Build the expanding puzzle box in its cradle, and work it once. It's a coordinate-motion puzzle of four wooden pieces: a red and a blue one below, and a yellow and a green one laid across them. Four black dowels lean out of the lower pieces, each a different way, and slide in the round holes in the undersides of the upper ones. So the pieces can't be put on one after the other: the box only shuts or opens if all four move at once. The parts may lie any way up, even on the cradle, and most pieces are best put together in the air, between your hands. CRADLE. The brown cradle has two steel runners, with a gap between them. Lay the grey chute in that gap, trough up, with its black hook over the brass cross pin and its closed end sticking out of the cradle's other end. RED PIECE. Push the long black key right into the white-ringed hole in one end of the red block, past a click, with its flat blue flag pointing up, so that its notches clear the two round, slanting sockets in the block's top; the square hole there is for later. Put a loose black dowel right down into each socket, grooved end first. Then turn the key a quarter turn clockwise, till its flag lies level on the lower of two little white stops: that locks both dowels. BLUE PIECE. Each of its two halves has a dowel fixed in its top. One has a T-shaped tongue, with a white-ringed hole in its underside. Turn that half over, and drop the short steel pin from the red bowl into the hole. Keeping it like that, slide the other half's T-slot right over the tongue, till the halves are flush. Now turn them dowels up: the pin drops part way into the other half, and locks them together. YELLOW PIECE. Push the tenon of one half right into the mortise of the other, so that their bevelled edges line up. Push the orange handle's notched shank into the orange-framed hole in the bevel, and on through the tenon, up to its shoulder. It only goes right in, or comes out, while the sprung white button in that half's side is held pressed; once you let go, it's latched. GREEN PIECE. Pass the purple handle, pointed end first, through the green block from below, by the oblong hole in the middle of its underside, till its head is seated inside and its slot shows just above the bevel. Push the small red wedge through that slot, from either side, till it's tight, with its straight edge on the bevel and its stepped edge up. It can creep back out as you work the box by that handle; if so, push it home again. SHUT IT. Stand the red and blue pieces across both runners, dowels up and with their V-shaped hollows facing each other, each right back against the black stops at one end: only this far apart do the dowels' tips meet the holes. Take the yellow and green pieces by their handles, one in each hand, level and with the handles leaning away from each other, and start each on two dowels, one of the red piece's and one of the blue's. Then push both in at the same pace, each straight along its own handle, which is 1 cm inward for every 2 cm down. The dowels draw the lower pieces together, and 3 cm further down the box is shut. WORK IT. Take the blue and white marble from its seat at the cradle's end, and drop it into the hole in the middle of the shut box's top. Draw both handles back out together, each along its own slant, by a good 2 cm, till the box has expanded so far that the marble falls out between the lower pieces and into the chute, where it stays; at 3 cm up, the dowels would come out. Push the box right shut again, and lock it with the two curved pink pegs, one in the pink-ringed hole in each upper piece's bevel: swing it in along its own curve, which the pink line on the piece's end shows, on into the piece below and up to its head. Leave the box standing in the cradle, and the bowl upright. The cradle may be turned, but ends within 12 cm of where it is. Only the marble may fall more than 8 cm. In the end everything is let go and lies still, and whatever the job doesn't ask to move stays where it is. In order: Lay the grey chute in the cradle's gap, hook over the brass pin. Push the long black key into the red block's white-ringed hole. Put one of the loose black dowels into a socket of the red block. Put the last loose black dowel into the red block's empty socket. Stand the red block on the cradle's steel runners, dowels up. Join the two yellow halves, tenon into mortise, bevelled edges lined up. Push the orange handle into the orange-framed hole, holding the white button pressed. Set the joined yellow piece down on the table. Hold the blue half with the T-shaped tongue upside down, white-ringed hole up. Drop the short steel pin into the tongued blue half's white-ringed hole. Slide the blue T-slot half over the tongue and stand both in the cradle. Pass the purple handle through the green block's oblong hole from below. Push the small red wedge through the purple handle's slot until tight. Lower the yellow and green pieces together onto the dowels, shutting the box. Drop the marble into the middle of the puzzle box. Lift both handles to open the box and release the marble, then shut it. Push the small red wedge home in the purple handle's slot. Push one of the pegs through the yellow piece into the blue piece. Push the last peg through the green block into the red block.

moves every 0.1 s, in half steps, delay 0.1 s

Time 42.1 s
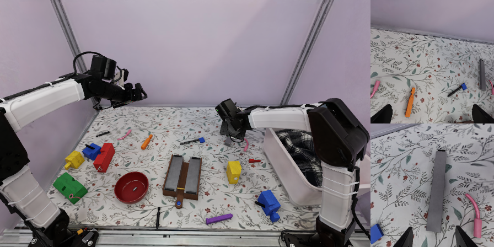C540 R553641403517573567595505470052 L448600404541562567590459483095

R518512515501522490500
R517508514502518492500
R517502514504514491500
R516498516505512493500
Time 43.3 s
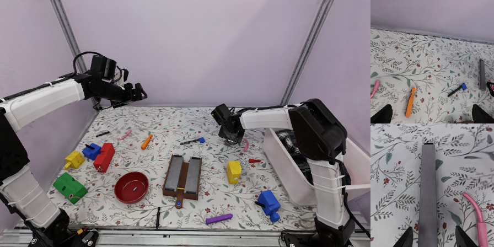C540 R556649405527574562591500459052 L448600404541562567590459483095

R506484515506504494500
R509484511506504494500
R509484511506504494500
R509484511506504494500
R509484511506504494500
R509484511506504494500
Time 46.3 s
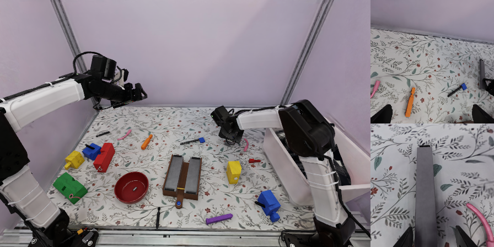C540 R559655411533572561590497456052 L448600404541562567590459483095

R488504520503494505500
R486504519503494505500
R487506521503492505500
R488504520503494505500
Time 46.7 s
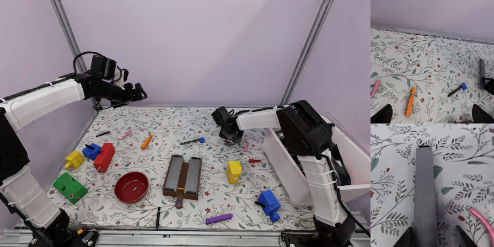C540 R560656412533572562590497456052 L448600404541562567590459483095

R489502518501494506500
R486500517501494506500
R485498515501492506500
R484498512501492506500
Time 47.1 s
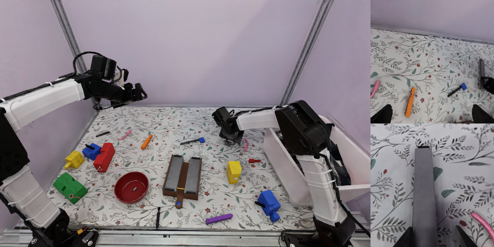C540 R560658413534571562589496455052 L448600404541562567590459483095

R483498510501492506500
R483498510501492506500
R482498508501492506500
R483498507501494506500
R483498507501494506500
R483498507501494506500
R483498507501494506500
R483498507501494506500
R483498507501494506500
R483500507501494506500
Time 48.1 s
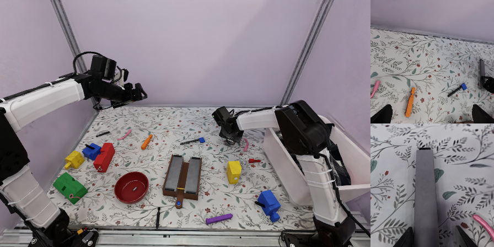C540 R560657414533571562590497456052 L448600404541562567590459483095

R487500505500494504500
R490500503
R494500501
R494500501
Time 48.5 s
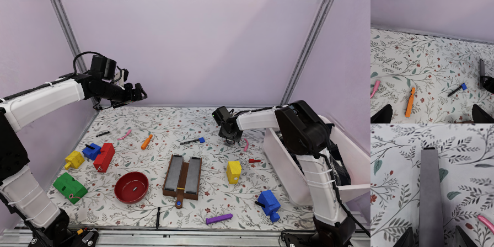C540 R559657415531571563590499457052 L448600404541562567590459483095

R496500500
hold
hold
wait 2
R498500501501500502460
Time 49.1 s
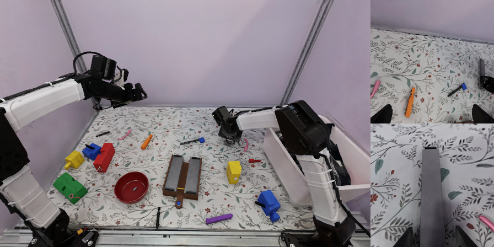C540 R559657415530572563591499458052 L448600404541562567590459483095

R498498501501500502460
R498500501500500500463
R499500498500500500472
R499500498500500500472
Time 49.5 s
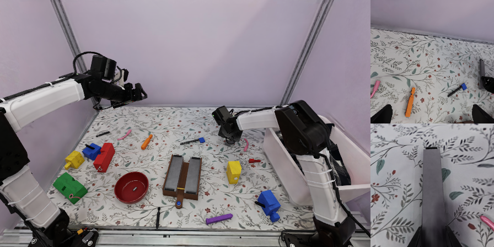C540 R558657415530571563591499458028 L448600404541562567590459483095

R499500498500500500472
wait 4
R499494498 L504498495503502501500
R495486496 L509496491505504502500
R496470493 L516490480513508502476
R495452491498500501490 L525480470523512503476
R490428483497498506490 L533456456537518505485
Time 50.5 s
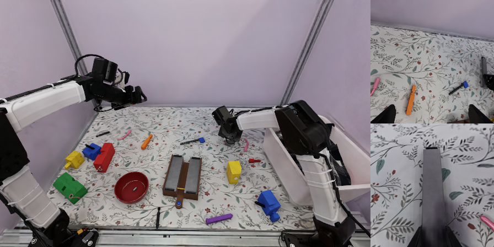C540 R559657415530572563591499458028 L448603403540564566590460483079

R482404476495498512490 L539434451550522504500
R471386464494496522490 L543422451557524503500
R461376455492496530490 L546422451559524504500
R464400456491496525490 L536434471549518502500
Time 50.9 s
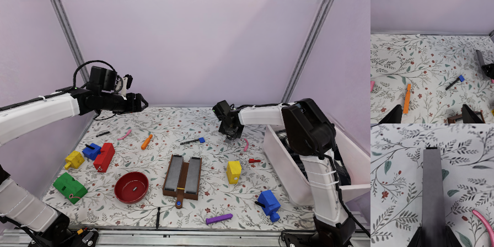C540 R557652413527575561591500459028 L452601394545556569589466470071

R461416446486496528490 L534442470548518503500
R458428437482496533490 L531442469548518503500
R463438438483496530490 L528448468543516503500
R457424435483494535490 L534440463545518502500
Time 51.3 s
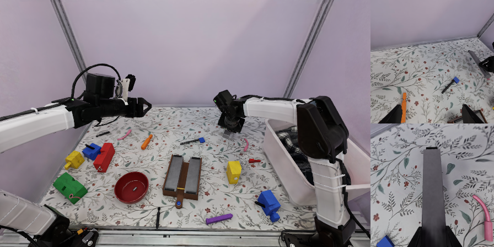C540 R551640408514581557591511461028 L458597387552544574586476454071

R452412435483494539490 L533434461549518502500
R455418440484496537490 L531444465542516502500
R454416434483494539490 L530444460545518502500
R451418429481494540490 L532440459547518501500
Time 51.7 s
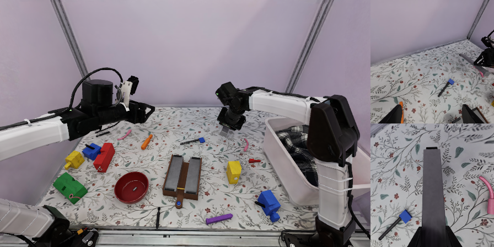C540 R546633403501586551590521462028 L462594382557534574582486444071

R457428432481494536490 L529448461542516502500
R453420432480494539490 L531444457544516501500
R451416429480494541490 L532440455547518501500
R456424433482494538490 L528448459542516502500
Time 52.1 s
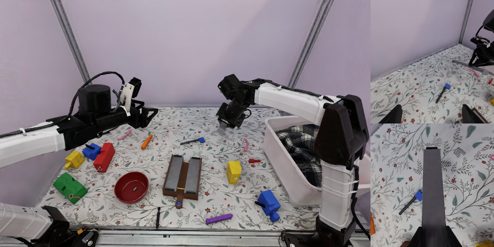C540 R540624396484589543586534462028 L467590375564523573576499434071

R453418428481492540490 L530446456544516501500
R451414424480492541490 L529444454546518500500
R455420431482494538490 L528450457541516500500
R453414428481494540490 L528448452544516501500
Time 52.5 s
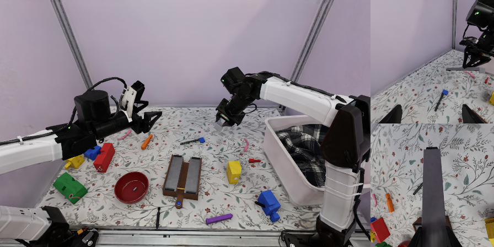C540 R534617389468588535580545460028 L472587369570513570569512428071

R450412423480492541490 L531442448546518500500
R457418430482492538490 L526450453541516500500
R455412427481492540490 L526448451543518499500
R453410423480492543490 L528448448544518501500
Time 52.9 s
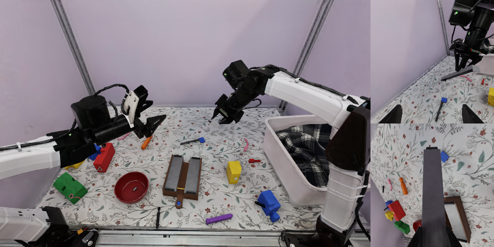C540 R528609383454584528573554458028 L477583363576505565562526426071

R457416428481492540490 L527452450538518499500
R454410425482492542490 L531450444541520500500
R451404424481490545490 L530450442544522501500
R455412431483492539490 L527456446539520501500
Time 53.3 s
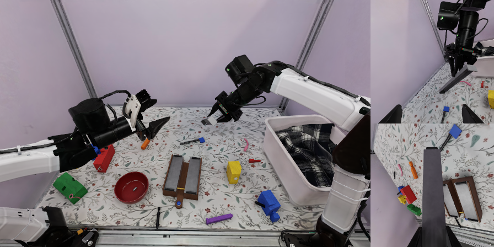C540 R523603376442579521566560455028 L480580358580498560556537426071

R452406431483490544490 L529456440541522500500
R449402430482490546490 L529454438543522499500
R453406437486492545490 L525458442538520499500
R453404432484490545490 L528458443539520501500
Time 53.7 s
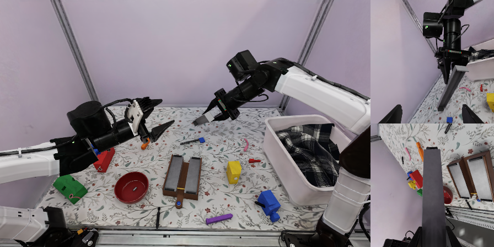C540 R516594368429569513556566450028 L486576350586490550547552429071

R456412433483490544490 L528460448538520499500
R459426436483490539490 L530462451537518500500
R465436442483490535490 L534462458531518499500
R469440449486490533490 L534464467527514499500
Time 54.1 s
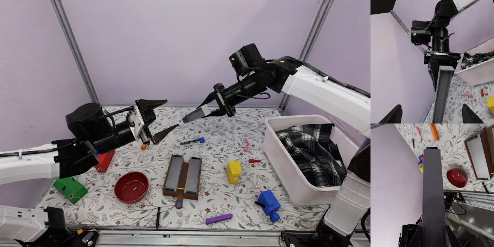C540 R511585363419558508546571447028 L489573345590486542541562433071

R474442453489492529490 L533460473524512498500
R481450458491492525490 L526450476522510495500
R486454462493492520490 L522444481520510491500
R490460466496492518490 L519448485517508490500
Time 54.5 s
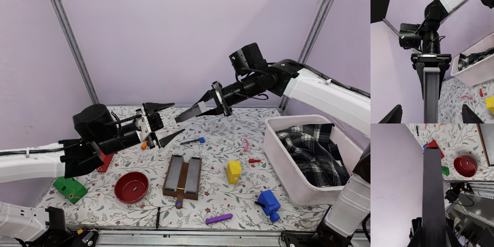C540 R507581359413550504539573444028 L494574342592487536534569436071

R491464468497492515490 L523452487513508490500
R493466467497492515490 L522454486513508490500
R496468468498492513490 L521454488510506490500
R497472470499492510490 L518454492510506490500
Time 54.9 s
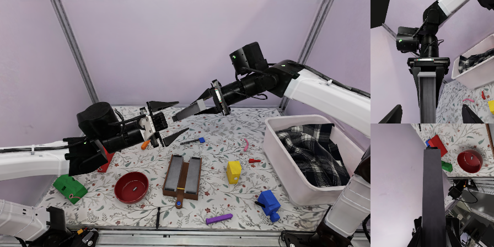C540 R505579358411546503536573442029 L497572341593486534533572439071

R500474470500492509490 L514456492509504491500
R499476473500492509490 L509456492508504489500
R501476472500494509490 L504458491508504489500
R501476472500494509490 L503460489508504489500
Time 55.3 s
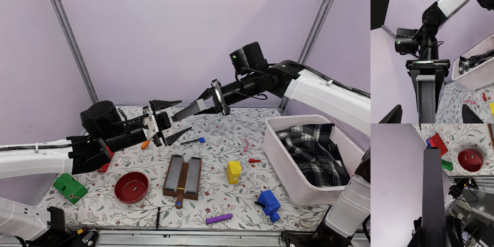C540 R505579358411545503536573442029 L498571341593486533532572439071

R501476474500494509490 L504460491508504489500
R500476475500492509490 L504460491506504490500
R500476475500492509490 L504462491507504492500
R500478475499492507490 L504462491507504492500
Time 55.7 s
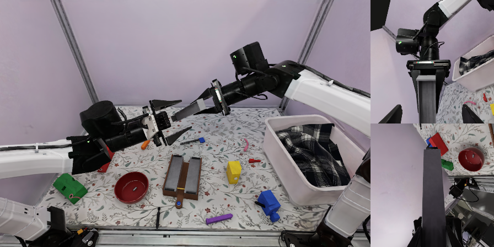C540 R505578357411545503535573442029 L498571341593485533533573440071

R500478475499494507490 L504462491507504492500
R500478475499494507490 L504464491507504492500
R501478477499494507490 L504464491507504492500
R501478477501494506490 L504464491506504490500
R501478477501494506490 L504464491506504490500
R501478477501494506490 L504464491506504490500
R501478477499494507490 L504464491507504492500
R501478477501494506490 L504464491505504493500
R501478477501494506490 L502468492505504493500
R502480478501494506490 L502472492505504493500
R503482480501494506490 L502476492503504494500
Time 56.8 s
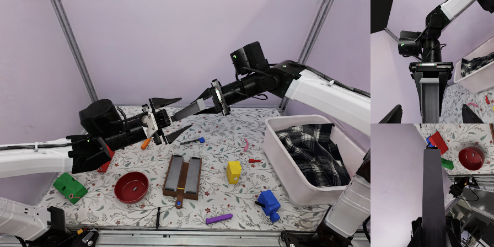C540 R505578357411545502535573442029 L499569341593484533534573440071

R501482481501494506490 L502478492503502494500
R501482481501494506490 L502478492503502494500
R501482481501494506490 L502478495503502494500
R501482481501494506490 L502478495503502494500
R501482481501494506490 L501478497503502494500
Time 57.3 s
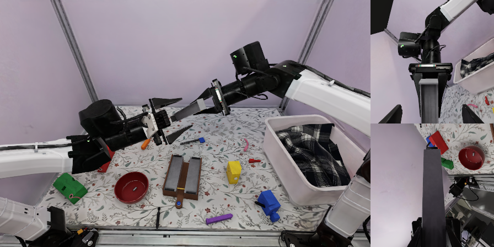C540 R505578356410544502535573442029 L499569341593483532533573440071

R502484483501496506490 L501480497504502495500
R500490488 L501480497504502495500
R500500496 L501480497
R498506501 L501480497
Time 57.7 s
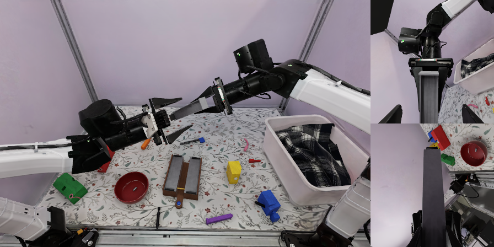C540 R505575354409542501534575444029 L499569341593483532534573440071

R497510504 L501480497
R497508504 L501480497
R499506503 L499484498
R499506503 L499488498
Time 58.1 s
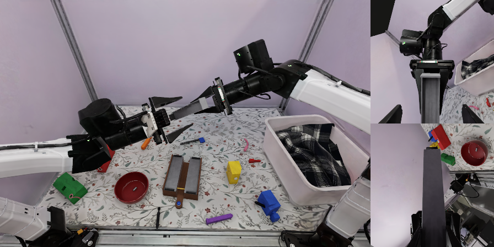C540 R505575354409541500534576444029 L499568340593482531534573441071

R497506504 L499490498
R499506503 L500490500
R499506503 L500490500
R499506503 L500490500
R499506503 L500490500
R497506504 L500490500
R499506503 L500490500
R499506503 L499494498
R499506503
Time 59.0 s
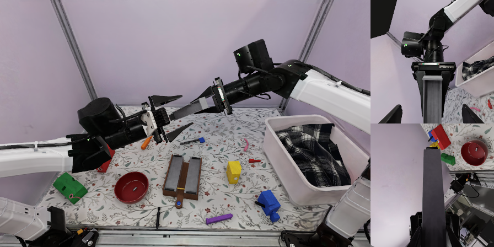C540 R505575354409541500534575444029 L499566340593481531534573441071

R499506503
R499506503
R499506503
R499504503
R499504503
R499504503
R499504503
R499504503
R499504503
R499504503
R499504503
R499504503
R499504503
hold
R499504503
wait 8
L503500501
L506500503
L515498506
L523496508
L535494513
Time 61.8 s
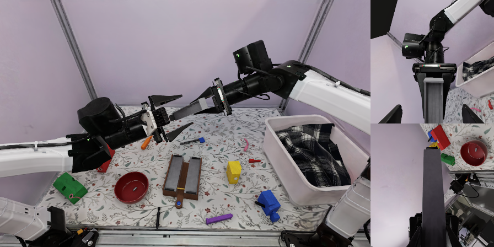C540 R505575354409542500534575443029 L499566340593481530534573441071

L540492514
L533492514
L528492514
L524492514
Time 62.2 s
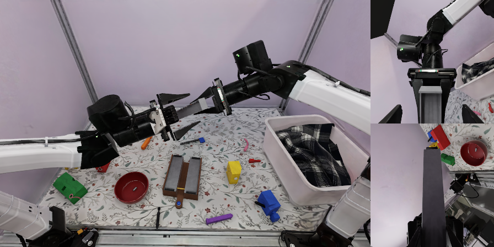C540 R505576354409542500534575443029 L504566341594481529533573441071

L524492514
L521496513
L521496513
L521494513
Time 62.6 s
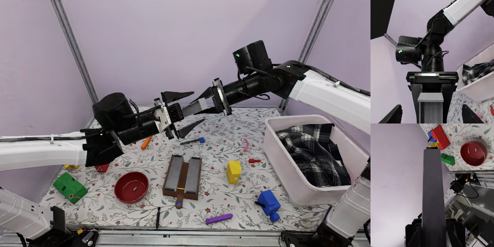C540 R505576354409542500534575443029 L507565342594481529533573441071

L518494513
L516496512
L513498511
L512500509
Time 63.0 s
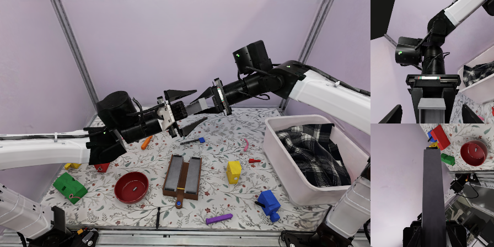C540 R505576354409542500534575443029 L508564342594481529533573441071

L512502509
L509502509
L508502509
L508500509
L508502509
L508500509
L508500509
L508500509
L508500509
L508500509
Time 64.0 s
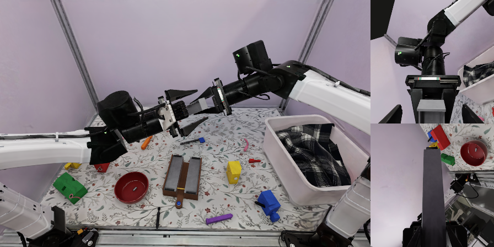C540 R505576354409542500534575443029 L509564343594481529533573441071

L507502508
L505504504
L502502503
hold
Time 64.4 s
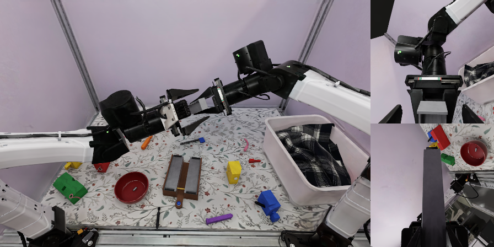C540 R505576354409542500534575443029 L510564344593481530534573441071

hold
L500500500500500500460
L500502500500500500460
L500502500500500500460
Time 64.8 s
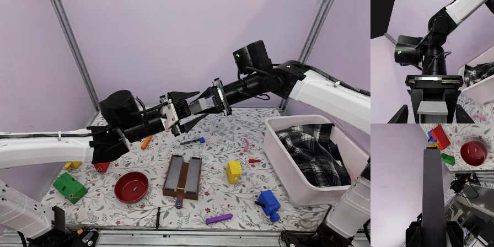C540 R505576354409542500534575443029 L510564344593481530534573441045

L500502500500500500468
L501500502500500500472
L501500502500500500472
L500500500500500500472
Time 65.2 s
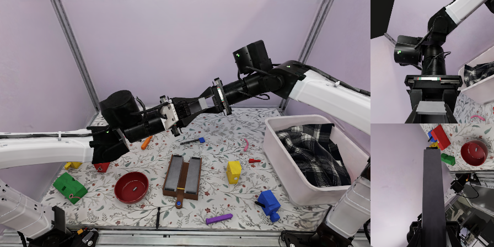C540 R505575354409541500534575443029 L510564344593481530534573441029

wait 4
R500500500499500498515
R500500500499500498515
R500500500499500498514
hold
hold
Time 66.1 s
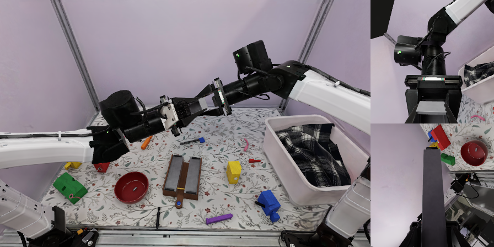C540 R504576354409542500534575443042 L510564344593481530534573441029

hold
R501496497
R501494497
R502494499
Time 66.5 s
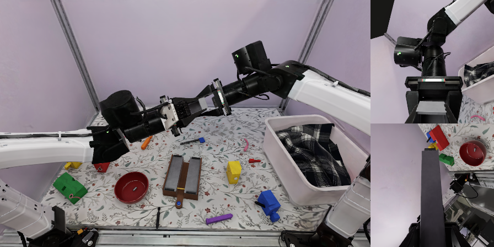C540 R504576354409542500535574442042 L510564344593481530534573441029

R502494499
R501494497
R500494500
R500496500
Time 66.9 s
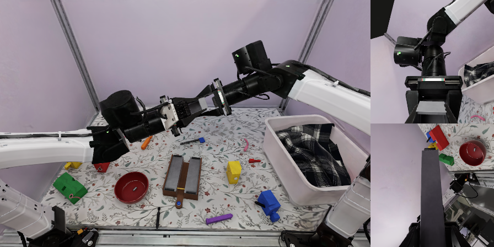C540 R505576354409542500535574442042 L510564344593481530534573441029

R500496500
R500496500
R500496500
hold
R500496500
R500496500
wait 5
R505496502
R511494503
R523490503
R531488501
R541482500
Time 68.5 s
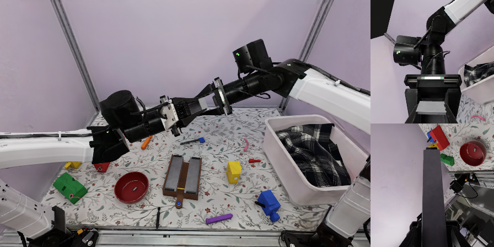C540 R505575355410543500535574443042 L510564344593481530534573441029

R543476494
R539472487
R535468480501496506500
R531468478501496506500
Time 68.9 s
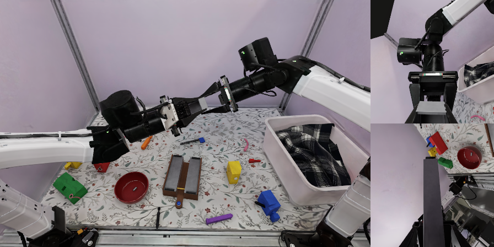C540 R510575357410544502535573442042 L510564344593481530534573441029

R529468479501496506500
R529474482
R522480486
R521480484
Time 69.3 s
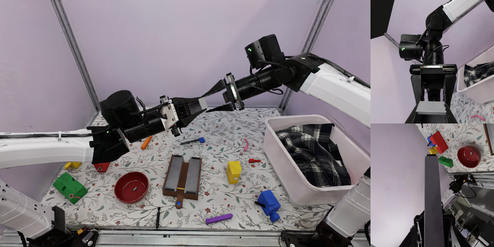C540 R513573357410543502535574442042 L510564344593481530534573441029

R520476482
R518476483502496503500
R516474484502496503500
R512476484503496505500
